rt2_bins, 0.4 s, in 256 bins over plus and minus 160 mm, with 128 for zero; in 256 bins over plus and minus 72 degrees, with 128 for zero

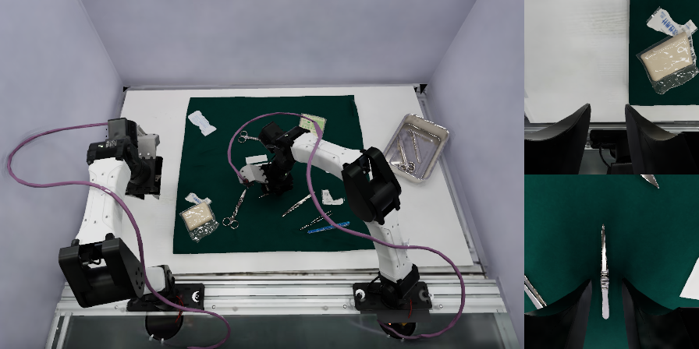R 321 1 19, -15 36 -92, 93 36 -1, 33. L 242 346 152, 28 0 -96, 0 -100 0, 38. Camera -161 42 963, 49 0 -87, -1 -100 0

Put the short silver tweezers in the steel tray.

0 129 126 152 128 128 126 255 128 128 128 128 128 128 142
